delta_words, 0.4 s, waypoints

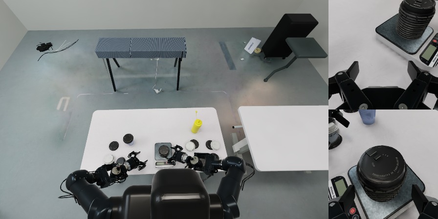R 41 1155 273, -67 64 38, 49 -1 87, 86. L -151 1181 251, 60 58 54, 69 -4 -72, 87. Camera 1252, 1 87 49, 100 -1 0

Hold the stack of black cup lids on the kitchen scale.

R left 10 down 28 away 4 tipaway 5 tipleft 9 open 1 L left 139 down 3 away 30 tipnear 7 ccw 13 tipleft 6 open 1
